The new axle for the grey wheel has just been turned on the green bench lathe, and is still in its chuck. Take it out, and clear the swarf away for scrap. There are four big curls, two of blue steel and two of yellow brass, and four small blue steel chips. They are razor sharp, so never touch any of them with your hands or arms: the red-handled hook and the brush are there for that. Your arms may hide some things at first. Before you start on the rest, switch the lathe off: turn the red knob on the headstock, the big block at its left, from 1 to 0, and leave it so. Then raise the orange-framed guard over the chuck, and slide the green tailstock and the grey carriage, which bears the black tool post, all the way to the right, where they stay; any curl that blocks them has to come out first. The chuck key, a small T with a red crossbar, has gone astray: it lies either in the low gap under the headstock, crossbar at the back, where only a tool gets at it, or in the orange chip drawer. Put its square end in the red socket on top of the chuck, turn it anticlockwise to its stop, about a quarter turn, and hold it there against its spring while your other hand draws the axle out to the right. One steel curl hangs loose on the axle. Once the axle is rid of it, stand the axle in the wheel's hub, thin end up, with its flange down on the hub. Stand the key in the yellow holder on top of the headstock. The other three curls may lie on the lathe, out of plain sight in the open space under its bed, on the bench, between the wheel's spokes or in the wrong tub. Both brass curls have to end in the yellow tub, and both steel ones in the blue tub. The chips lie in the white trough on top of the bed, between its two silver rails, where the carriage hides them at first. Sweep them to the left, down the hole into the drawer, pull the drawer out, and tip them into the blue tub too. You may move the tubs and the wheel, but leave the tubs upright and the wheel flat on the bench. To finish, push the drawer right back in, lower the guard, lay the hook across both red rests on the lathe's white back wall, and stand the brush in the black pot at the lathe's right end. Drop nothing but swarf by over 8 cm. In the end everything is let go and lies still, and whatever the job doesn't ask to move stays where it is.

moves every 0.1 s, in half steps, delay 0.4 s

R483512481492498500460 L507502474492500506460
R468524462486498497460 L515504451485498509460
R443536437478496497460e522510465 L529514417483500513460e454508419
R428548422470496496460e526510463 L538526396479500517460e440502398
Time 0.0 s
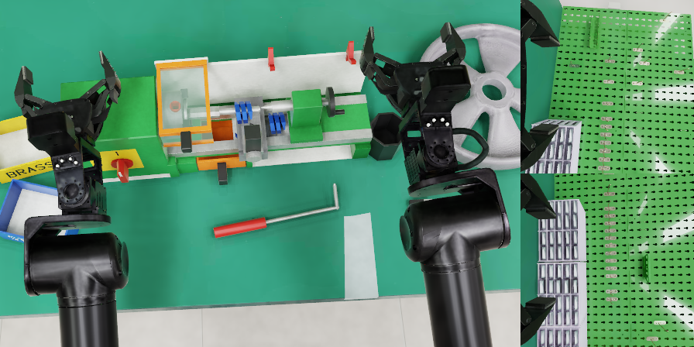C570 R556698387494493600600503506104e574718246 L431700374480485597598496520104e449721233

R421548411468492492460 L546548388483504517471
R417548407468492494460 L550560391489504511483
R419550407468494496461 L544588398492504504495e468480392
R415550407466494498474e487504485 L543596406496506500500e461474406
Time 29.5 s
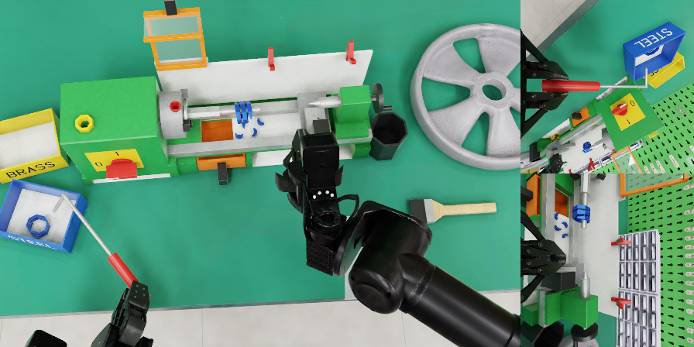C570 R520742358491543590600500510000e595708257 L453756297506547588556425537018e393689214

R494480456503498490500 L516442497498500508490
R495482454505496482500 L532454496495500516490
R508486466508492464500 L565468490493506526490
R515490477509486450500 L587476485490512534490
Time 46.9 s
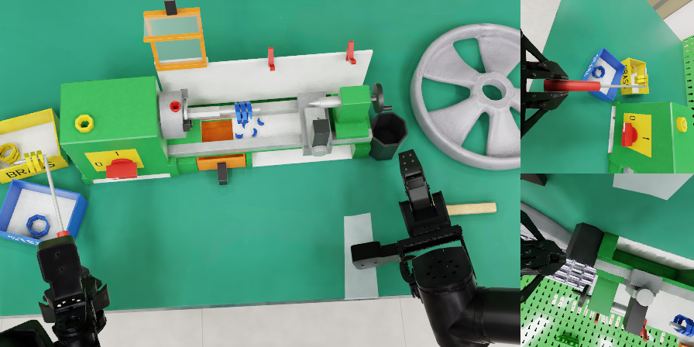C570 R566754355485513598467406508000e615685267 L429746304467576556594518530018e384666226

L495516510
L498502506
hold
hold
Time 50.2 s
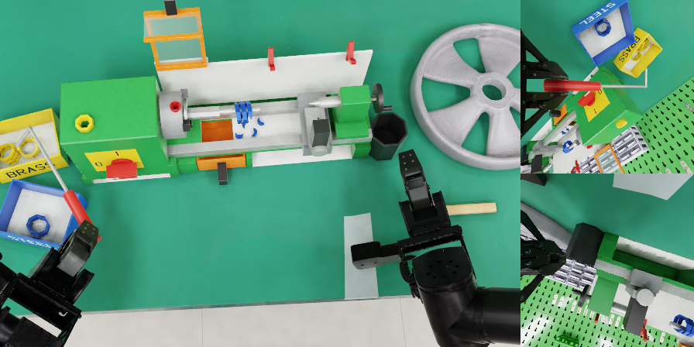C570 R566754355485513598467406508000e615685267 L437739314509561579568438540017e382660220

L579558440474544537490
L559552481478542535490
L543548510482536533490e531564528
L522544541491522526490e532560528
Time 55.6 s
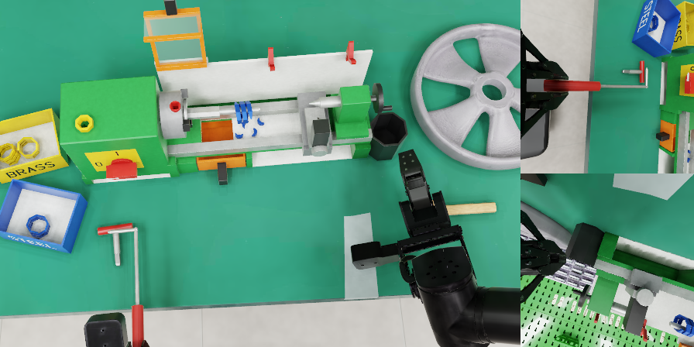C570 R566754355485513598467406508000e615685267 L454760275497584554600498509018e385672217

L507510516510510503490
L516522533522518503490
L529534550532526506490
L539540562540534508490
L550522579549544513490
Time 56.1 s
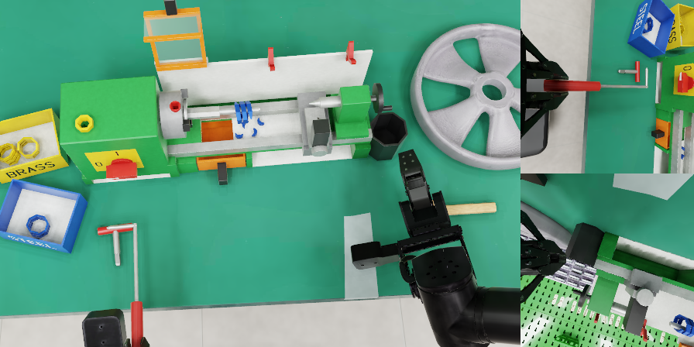C570 R566754355485513598467406508000e615685267 L455758276497583556600498508018e385671217

L555500595555552517490
L555466599551550521490
L549440599549546523490
L549414595543544522490
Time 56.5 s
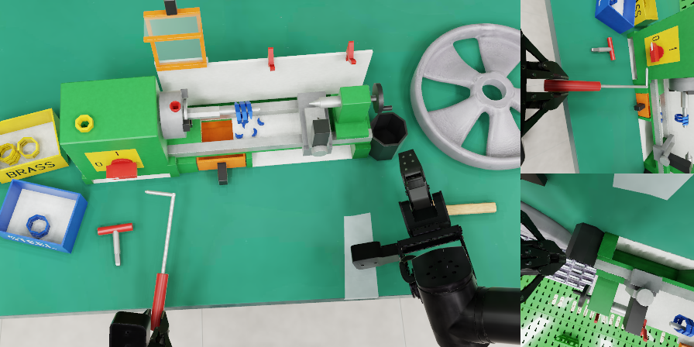C570 R566754355485513598467406508000e615685267 L462762289510563577599505484018e389680218

L541408590537538524490
L541392592535534524490
L539392590529530526490
L539388590525528527490e506492542
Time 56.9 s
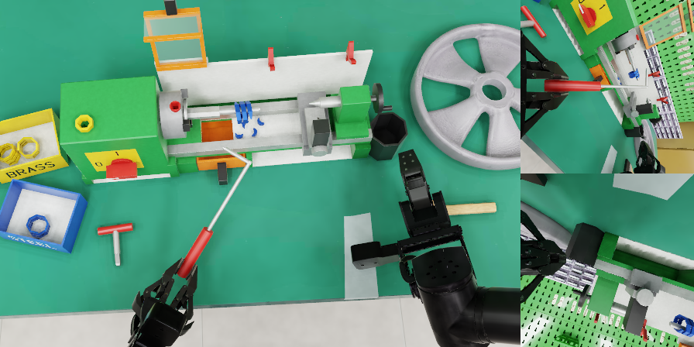C570 R566754355485513598467406508000e615685267 L474754309534536587584531455018e392686223

L541388590522526529490e511496547
L541392596520522531490
L542396603516520533490
L546410613512518539490
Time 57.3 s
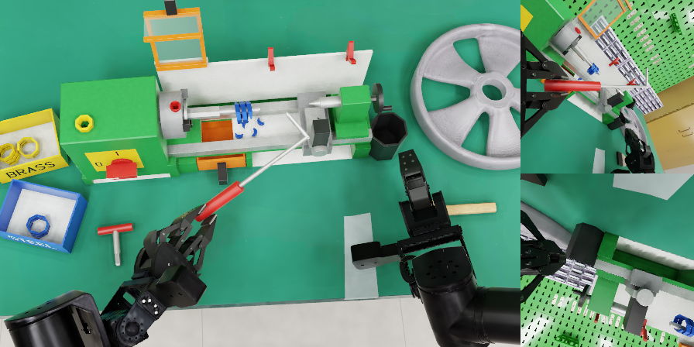C570 R566754355485513598467406508000e615685267 L483735326550527582562556444018e392684232

L545424621508516542490
L546452617502512544490
L544470617500508544490
L533500598498504534490
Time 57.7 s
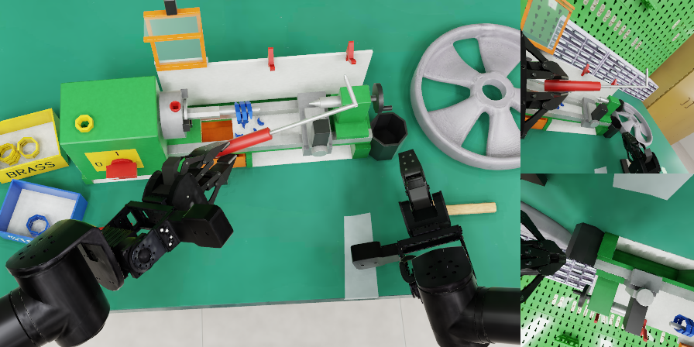C570 R566754355485513598467406508000e615685267 L491717345556533576534574442017e398683246

L519520583497502524490
L505542562497500512490
L499542550
L495532526
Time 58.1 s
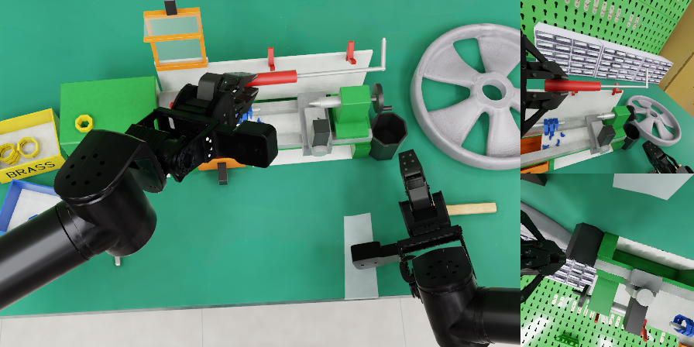C570 R566754355485513598467406508000e615685267 L500710368550550571505580440017e411679267

L498514506
L502504498
L502504498
L502504498
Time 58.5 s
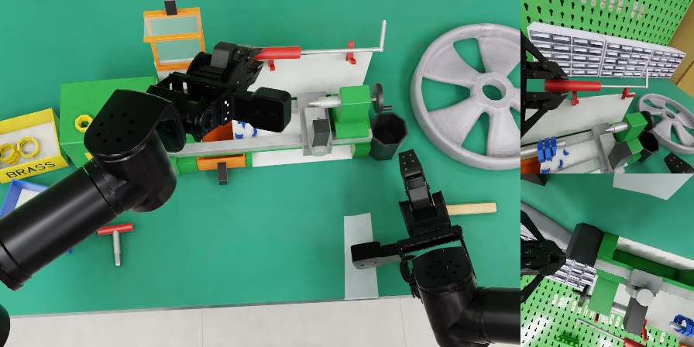C570 R566754355485513598467406508000e615685267 L501716380546554571499580440017e420677275

L502504498
L502504498
L502504498
hold
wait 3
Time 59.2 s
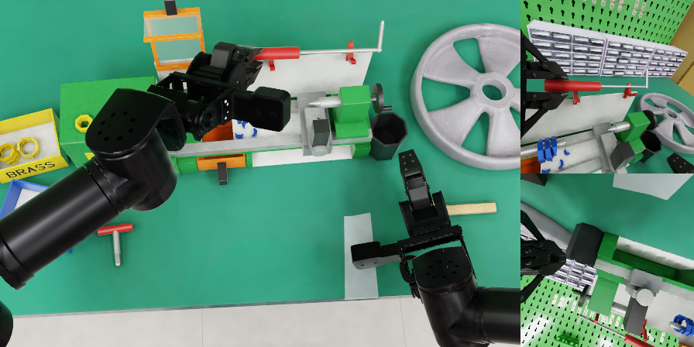C570 R566754355485513598467406508000e615685267 L501717380546554571499580440017e421677275

L498510500
L498520500
L498526500
L500522498
L500512500
L500504500
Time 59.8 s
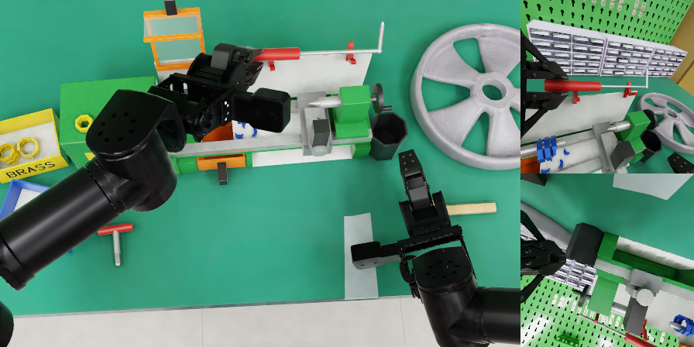C570 R566754355485513598467406508000e615685267 L501718381546554571499580440017e421678275

hold
hold
L498502498500500498515
L498502498500500498515
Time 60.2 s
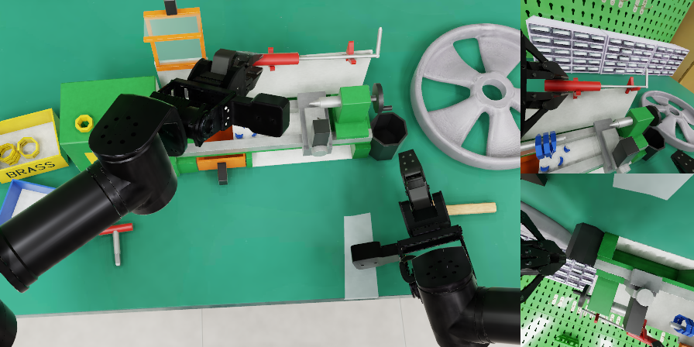C570 R566754355485513598467406508000e615685267 L501721381546554571499580440017e422679275

L498500500500500500513
hold
hold
hold
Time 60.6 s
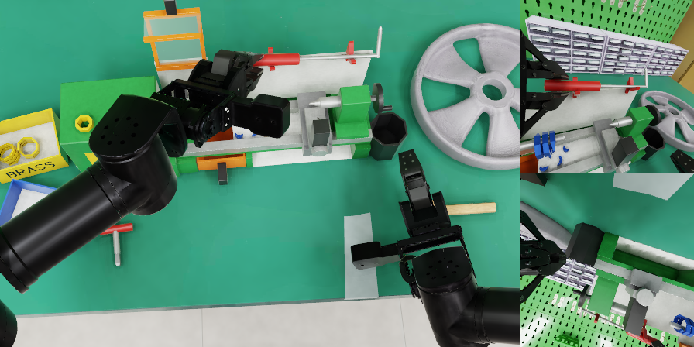C570 R566754355485513598467406508000e615685267 L501722380546554571499580440023e422679275

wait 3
L487486481
L476472463
L469470454496494498500
L467472450492492494500
L455478443485480485500
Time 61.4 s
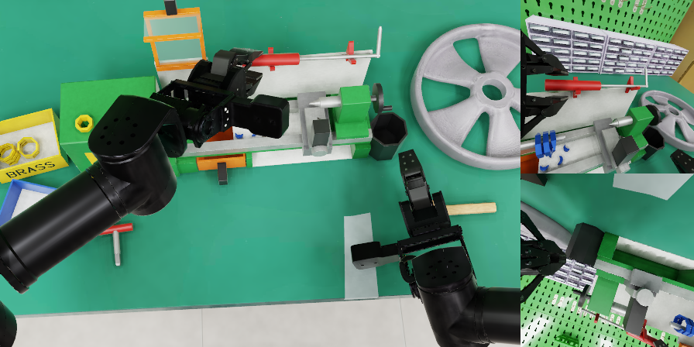C570 R566754355485513598467406508000e615685267 L501721380546554571499580440031e421679274

L441486443479468479500
L423490436475462475500
L404494431474456470500
L389500436478456471500
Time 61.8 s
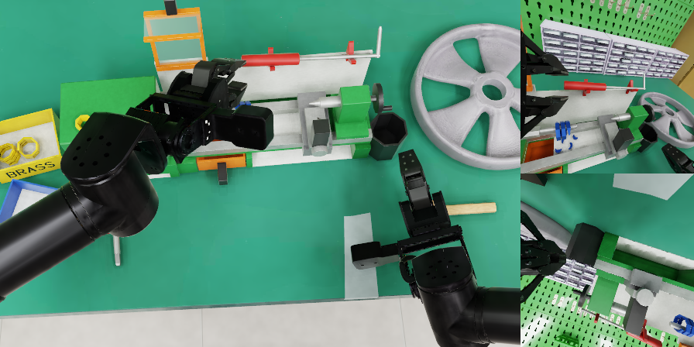C570 R566754355485513598467406508000e615685267 L493715371544555571506577437031e412678268

L387508442479460473500
L379518447479462475500
L376522453481464475500e463514412
L372532457483464477500e469510412
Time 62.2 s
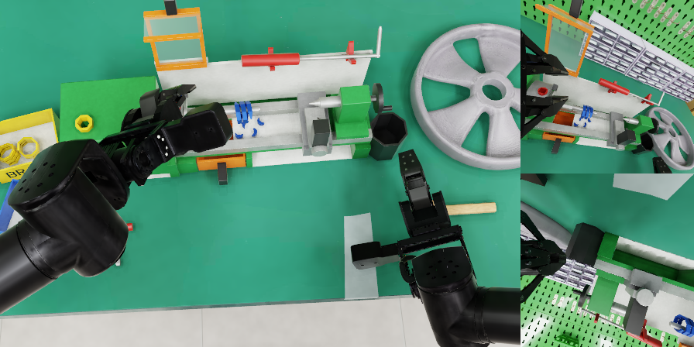C570 R566754355485513598467406508000e615685267 L476713358534561572540560431031e402679257

L374542457481466477500
L374550461481468479500
L372552465481468481500
L376562467479468483500
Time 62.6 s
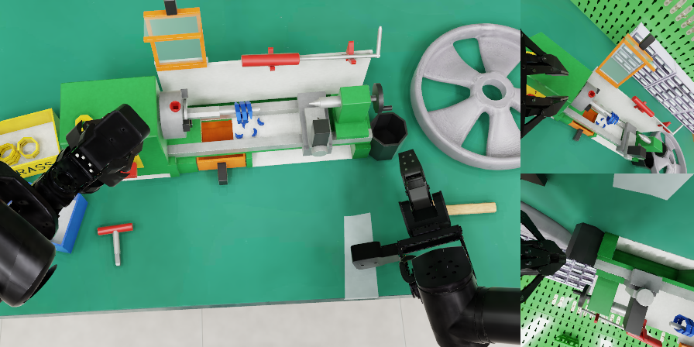C570 R566754355485513598467406508000e615685267 L452716348527565571567540438031e394681241

L378566469479470485500
L385574472479472487500
L385580474479472489500
L403580479476474491500
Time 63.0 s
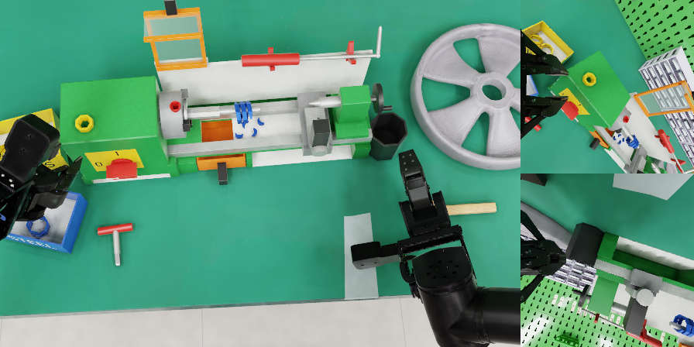C570 R566754355485513598467406508000e615685267 L427724341522570568585521451031e389679227

L415580483476476493500
L442560491484482495500
L462546494488488497500
L484526497492494500500
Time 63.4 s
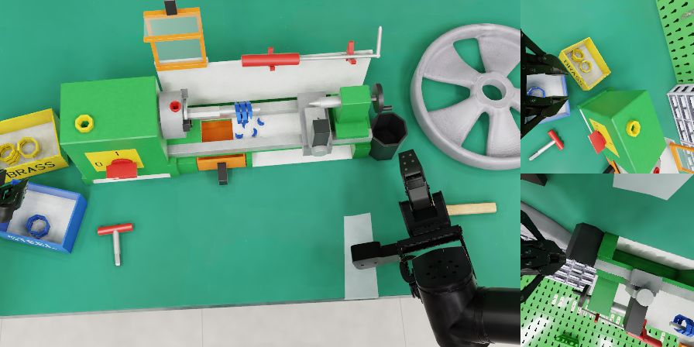C570 R566754355485513598467406508000e615685267 L404739335515578560594507467031e388678223

L498510498
L504502500
L504504498
L504504498
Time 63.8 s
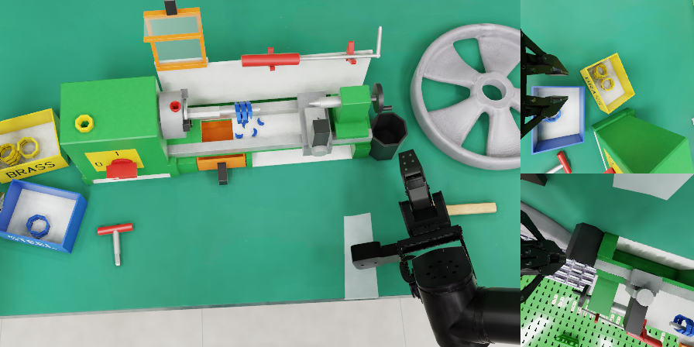C570 R566754355485513598467406508000e615685267 L392749334511584553598502478031e390681226

L504504498
L502504498
hold
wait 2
L504522508500500500491
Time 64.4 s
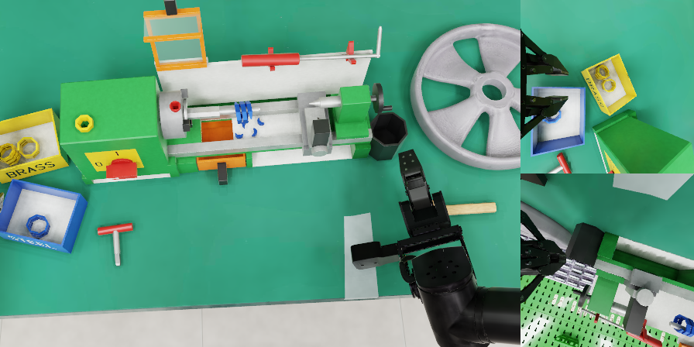C570 R566754355485513598467406508000e615685267 L392750334510584553598501479031e390681227

L505542516500500500491
L509548513500500498494
L505542510
L502540506
L502538504
L500520502
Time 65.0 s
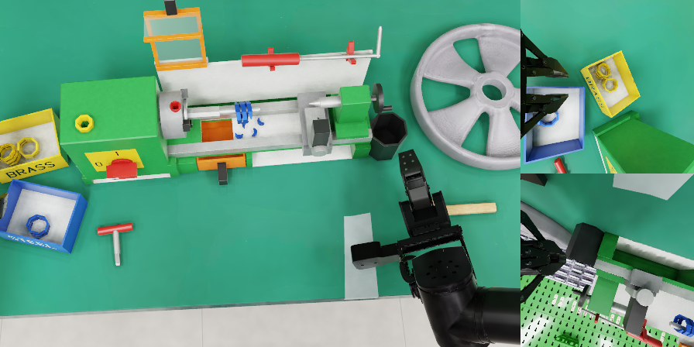C570 R566754355485513598467406508000e615685267 L393756335510585552598501479024e392684229

L500506500
hold
hold
hold
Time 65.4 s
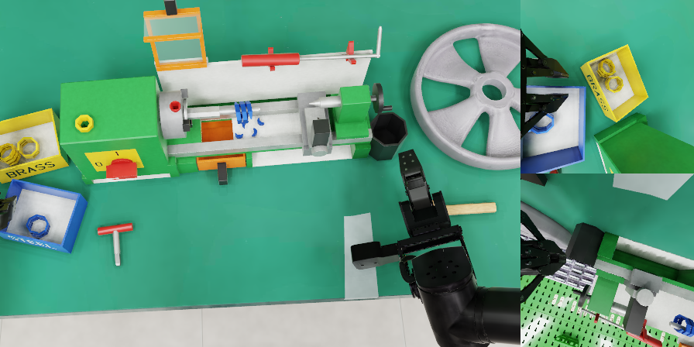C570 R566754355485513598467406508000e615685267 L393763336511584552598501479024e394687231

L500498502500500500476
L502498500500500500476
L502500500500500500487
hold
L502476494
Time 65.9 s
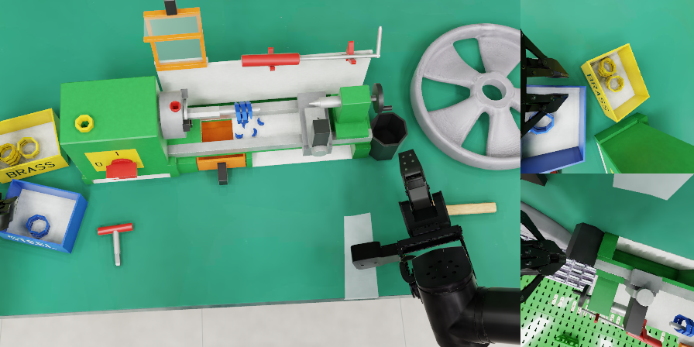C570 R566754355485513598467406508000e615685267 L393764337511584553598501479018e394688231

L503452490
L519448489
L533456486
L568476472
